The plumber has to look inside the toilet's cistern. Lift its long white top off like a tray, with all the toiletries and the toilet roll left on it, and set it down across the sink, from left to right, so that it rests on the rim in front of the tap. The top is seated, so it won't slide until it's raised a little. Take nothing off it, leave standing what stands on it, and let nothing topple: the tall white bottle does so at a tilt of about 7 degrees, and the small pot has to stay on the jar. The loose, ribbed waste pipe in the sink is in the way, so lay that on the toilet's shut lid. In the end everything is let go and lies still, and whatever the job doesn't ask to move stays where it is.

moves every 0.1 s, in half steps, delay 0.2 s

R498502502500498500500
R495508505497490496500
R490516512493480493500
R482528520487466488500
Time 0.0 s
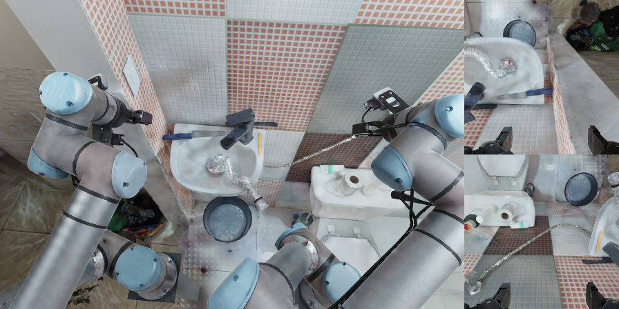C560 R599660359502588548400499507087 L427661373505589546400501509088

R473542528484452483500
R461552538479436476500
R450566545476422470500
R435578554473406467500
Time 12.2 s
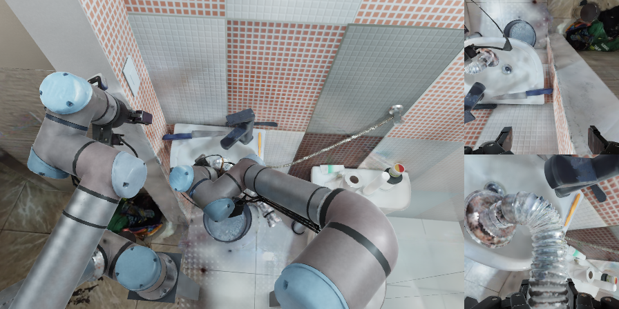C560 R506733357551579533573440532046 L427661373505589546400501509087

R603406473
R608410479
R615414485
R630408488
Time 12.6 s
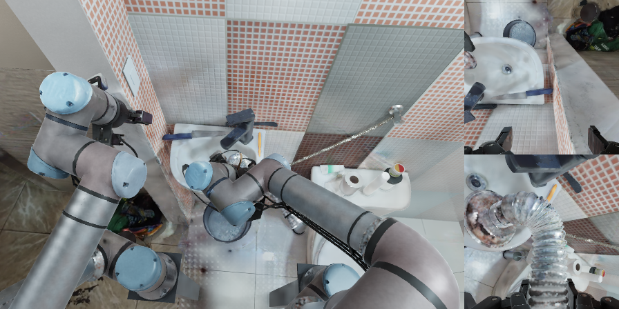C560 R520718353551579533573440532045 L427661373505589546400501509087

R627414491
R615424493
R582448494
R552468496
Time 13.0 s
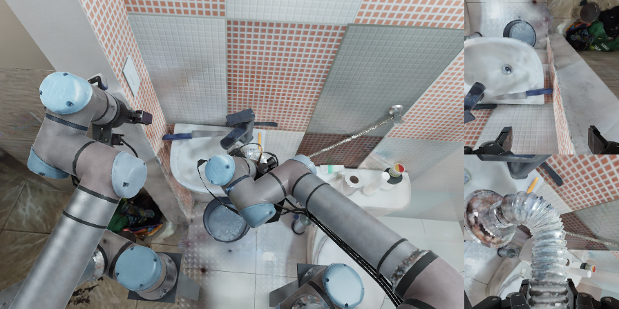C560 R534707351551579534573440532045 L427661373505589546400501509087

R530484496
R516492497
R508496498
R504500499
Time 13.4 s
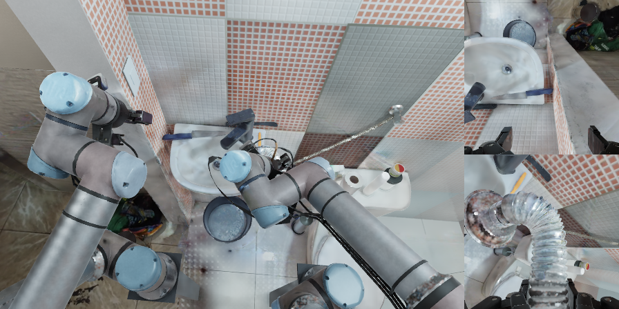C560 R541702351551579534573440532045 L427661373505589546400501509087

hold
hold
hold
hold
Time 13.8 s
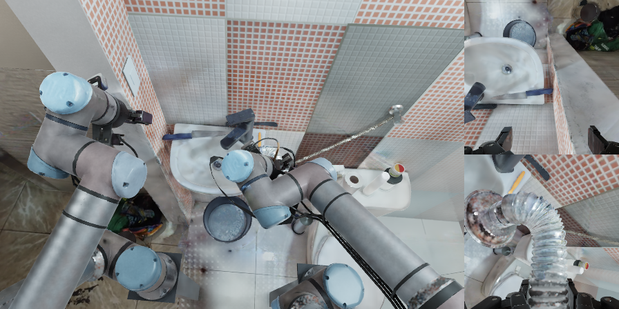C560 R542702351551579533573440532045 L427661373505589546400501509087

hold
R500504502498502500490
R512514510496504501490
R528530519492510502490
R553552530488516500490
R577574540482522502490
R605598546478528502490
R632620547473534505490
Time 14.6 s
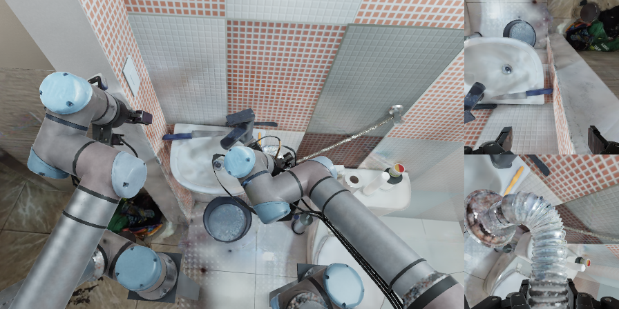C560 R545705353552580529574441531045 L427661373505589546400501509087

R655640543469540510490
R680658532466544513490
R699672515465550517490
R658634505473538516490
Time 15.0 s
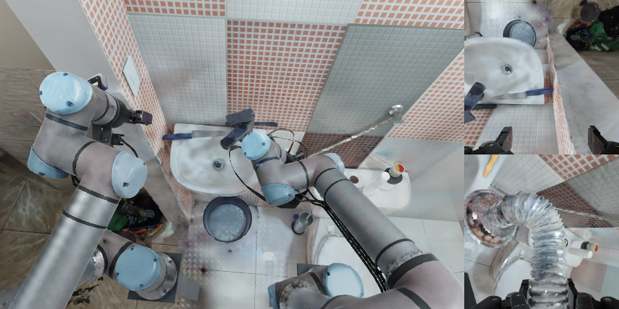C560 R560719358553584513579445527045 L427661373505589546400501509087

R667642489473542520490
R675650469474546524490
R693668445473552528490
R655636449478542525490
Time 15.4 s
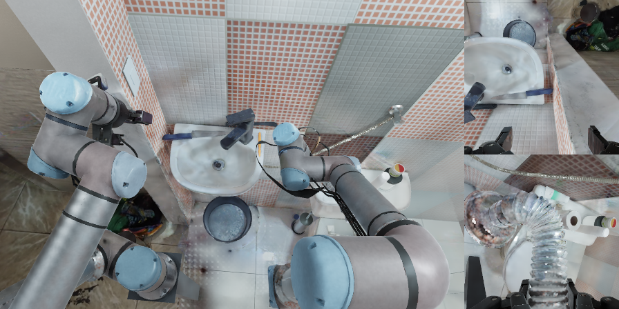C560 R581737360548587493587454518045 L427661373505589546400501509087

R657644426479544529490
R655648406482548532490
R657662379483554538490
R621628399488544531490
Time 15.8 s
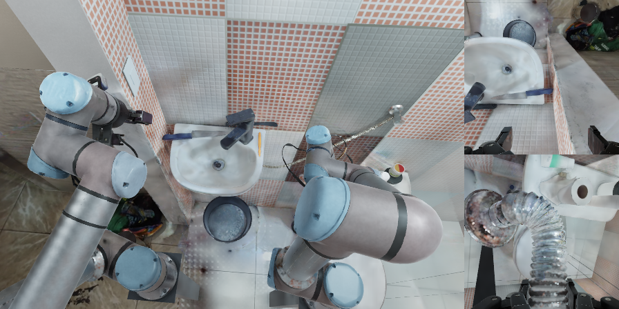C560 R602755354535590476593465505045 L427661373505589546400501509087

R611630382490546533490
R599630370493548536490
R592636355498552539490
R577638344500556541490
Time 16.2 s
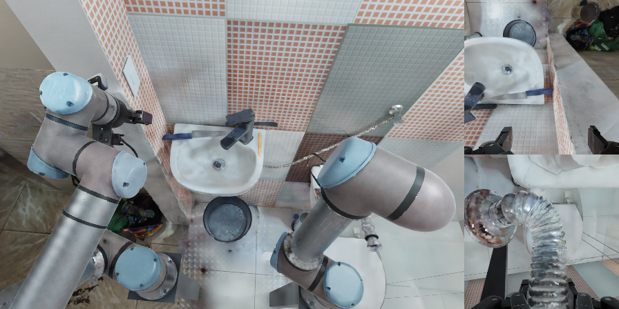C560 R618773341516592465597478487045 L427661373505589546400501509087

R559632344504556540490
R540622351507556537490
R524608363511552535490
R511594380512548530490
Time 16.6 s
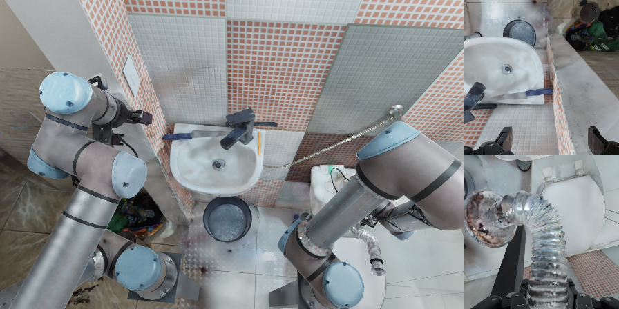C560 R628789323493593463594493466045 L427661373505589546400501509087

R500578398513542526490
R494564418513536522490
R491548436511528516490
R493534454509520513490
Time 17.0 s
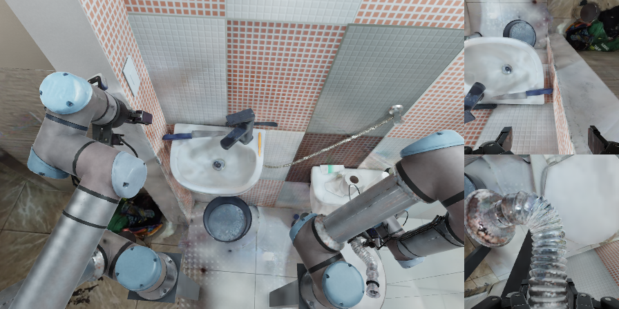C560 R630801308474592471585507447045 L427661373505589546400501509087

R495520473505512507490
R497512484503508504490
R498506492
R499502496
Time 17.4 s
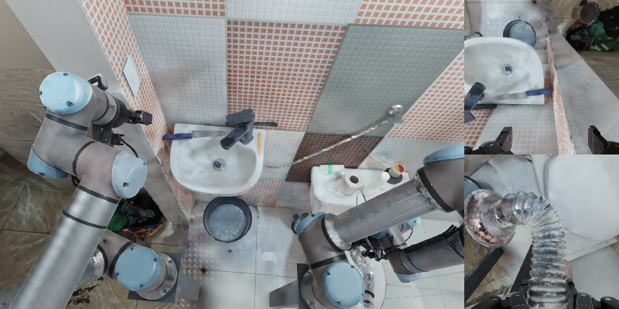C560 R629806302466591477579514440045 L427661373505589546400501509087

hold
R506506501502502502490
R524524507507506503490
R551550518511512504490
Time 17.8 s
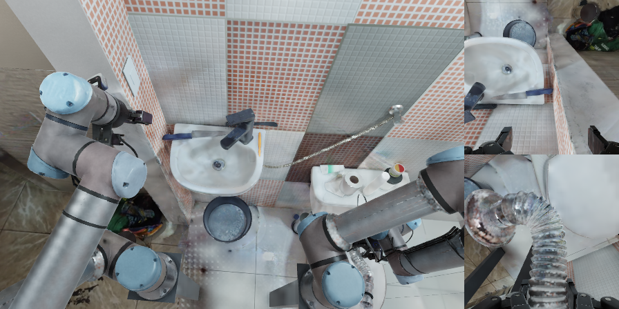C560 R629806301466591478578514439045 L427661373505589546400501509087

R583584528517520505490
R613620535524528507490
R640658535532536508490
R657694532538542507490
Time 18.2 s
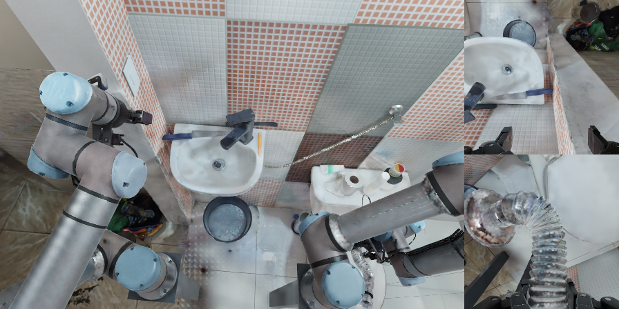C560 R634812303463591483574518436045 L427661373505589546400501509087

R625660522532534506490
R629682515533538504490
R630706509537542503490
R635738502541548502490
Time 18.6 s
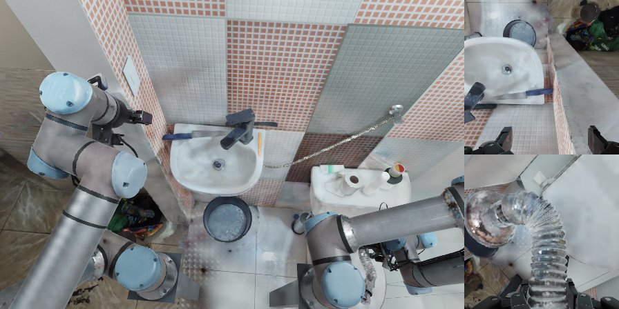C560 R651831307459591502563530428045 L427661373505589546400501509087

R604694498535538501490
R596708491536542499490
R585716485538544498490
R576730481540546496490
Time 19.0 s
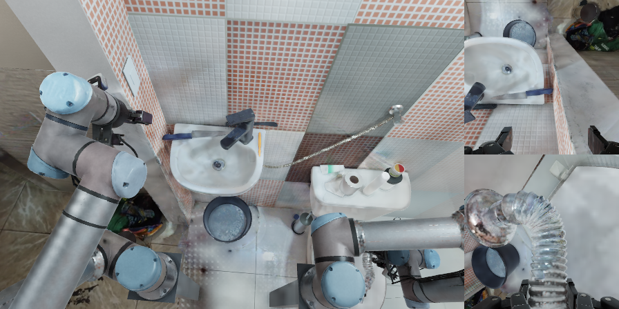C560 R666856308460589523549542424045 L427661373505589546400501509087

R563734479540548494490
R547720480538546495490
R531692484533540493490
R520656488527534495490
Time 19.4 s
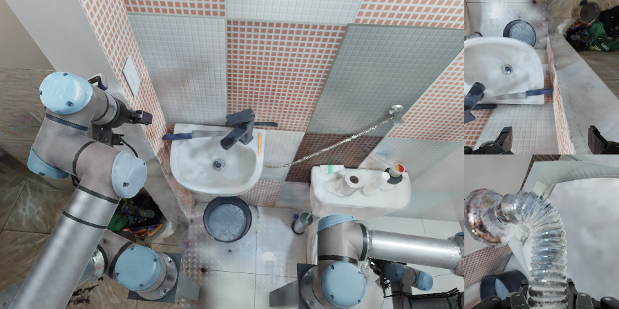C560 R676883306467584544535554423045 L427661373505589546400501509087

R511614492521524494490
R505572495513516495490
R504540497507508496490
R502520498504504499490
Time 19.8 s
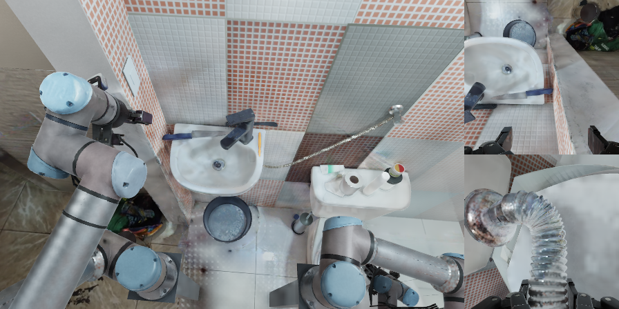C560 R678903304477578558525562426045 L427661373505589546400501509087

R502510500
R502504500
hold
hold
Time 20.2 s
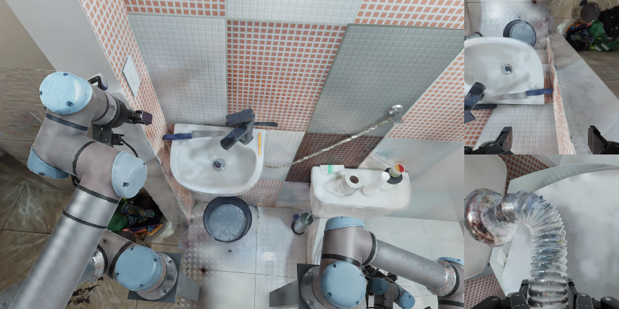C560 R679907304479577560524564427045 L427661373505589546400501509087

hold
hold
hold
R500502500
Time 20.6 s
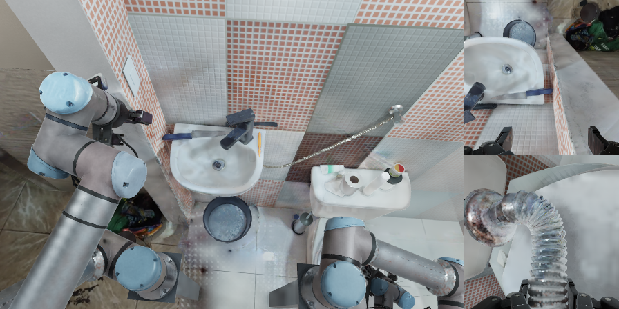C560 R679907304479577560524564427045 L427661373505589546400501509087

R500504500
R502506500
R502506498
R502508498
R502508498
R502508498
R502508498
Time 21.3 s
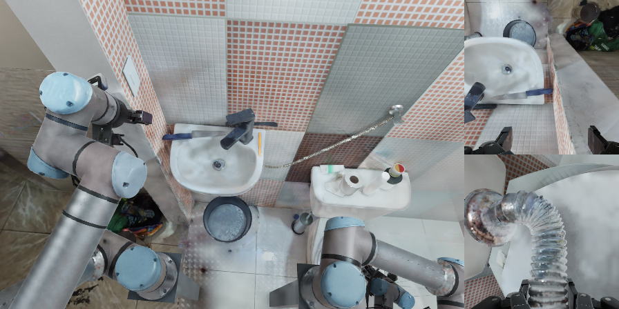C560 R679908304479577560524564427045 L427661373505589546400501509087

R500508498
R500508498
R500508498
R502508500
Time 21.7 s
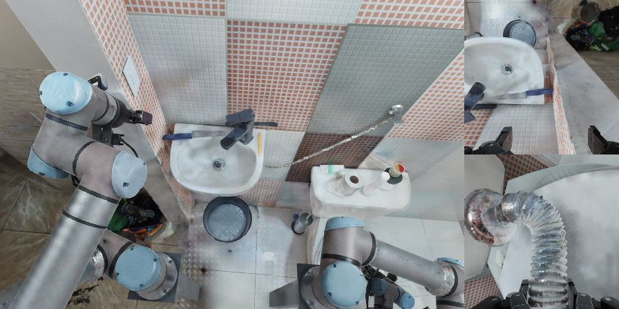C560 R679909303479577560524564427045 L427661373505589546400501509087

R502510500
R502510500
R502510500
R500508498
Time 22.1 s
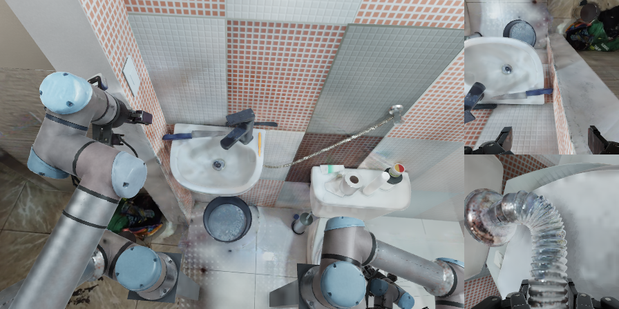C560 R680910303479577560524564427045 L427661373505589546400501509087

R500508498
R500508498
R502508498
R502508498
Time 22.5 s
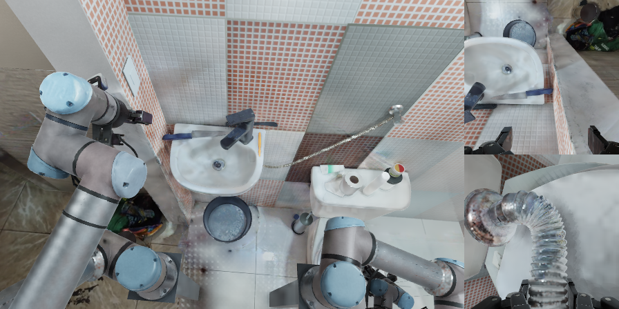C560 R680911303479577560524564427045 L427661373505589546400501509087

R502508498
R502508498
R500508500
R500508500
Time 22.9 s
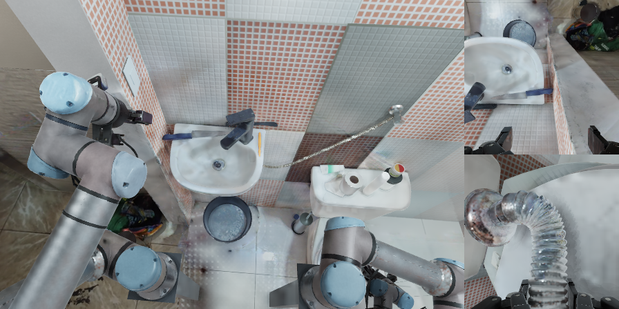C560 R680911303479577560524564427045 L427661373505589546400501509087

R500508500
R500508500
R500508500
R500508500
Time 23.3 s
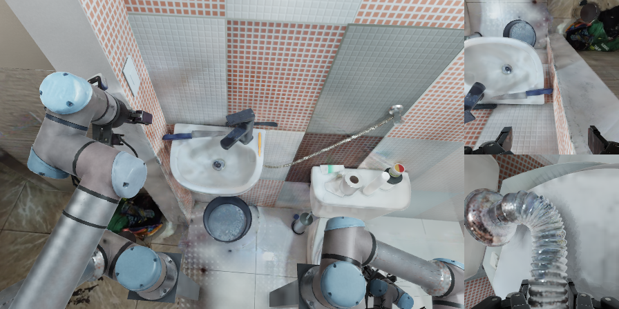C560 R680912303479577560524564427045 L427661373505589546400501509087

R498508500
R498508500
R498508500
R498508500
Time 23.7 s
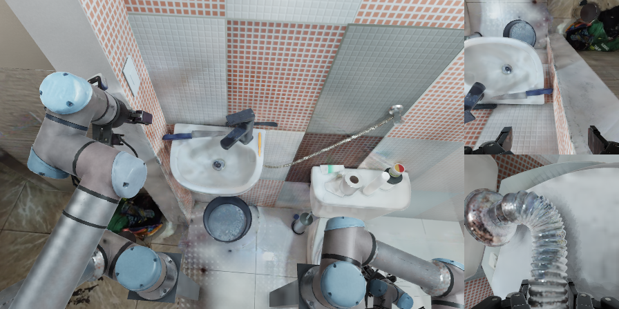C560 R680913303479577560524564427045 L427661373505589546400501509087

R500510500
R500510500
R500510500
R498508500
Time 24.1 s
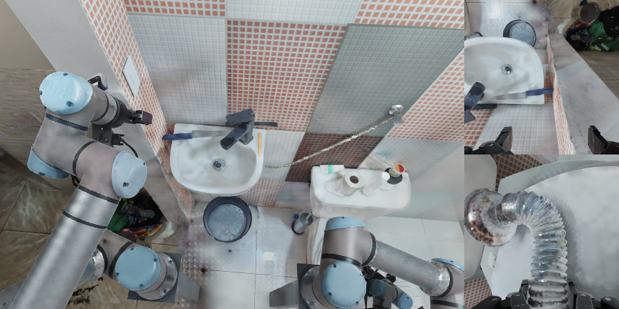C560 R680914303479577560524564427045 L427661373505589546400501509087

R500500500
R500500500
R500498500
hold
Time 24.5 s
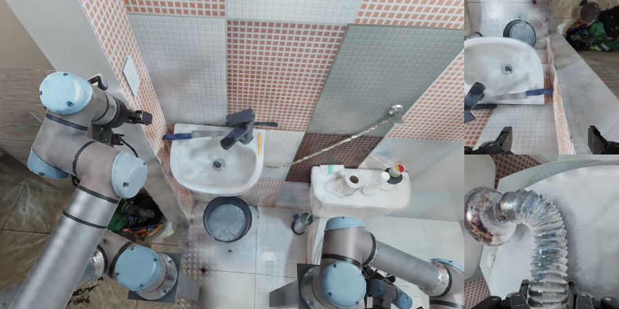C560 R680915303479577560524564427045 L427661373505589546400501509087

R500498500500500500514
R500498500500500500513
R502498500500500500513
R502498500500500500513
R502498500500500500512
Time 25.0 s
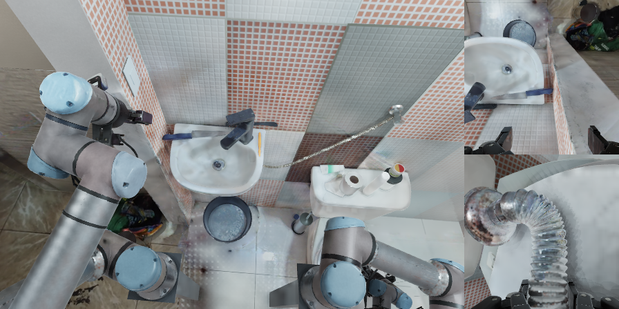C560 R680915303479577560524564427046 L427661373505589546400501509087

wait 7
R502490491
R505480485
R507454476
R512434467
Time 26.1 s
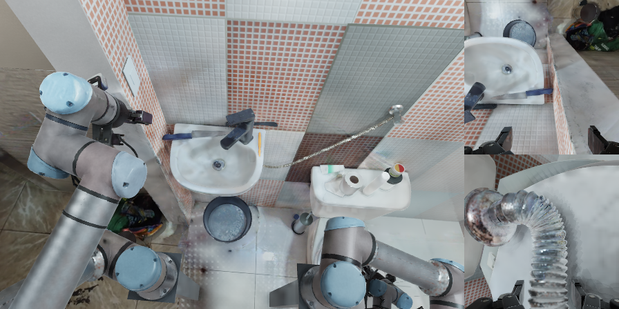C560 R680914303479577561524564427059 L427661373505589546400501509087

R511400471500500500495
R509374476500500500495
R505354483500500500489
R504344489500500498489
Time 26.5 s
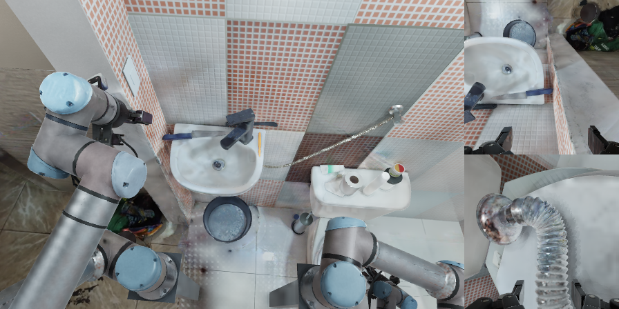C560 R681907300479577561523564427059 L427661373505589546400501509087

R501378494500500498493
R499416496500500498494
R500452498
R500476498
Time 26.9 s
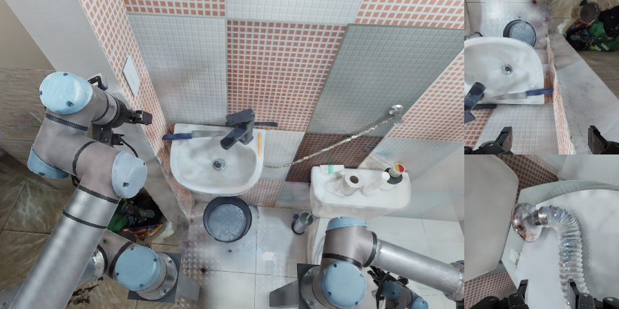C560 R682890298479577561524564427048 L427661373505589546400501509087

R502488498
R502496498
hold
hold
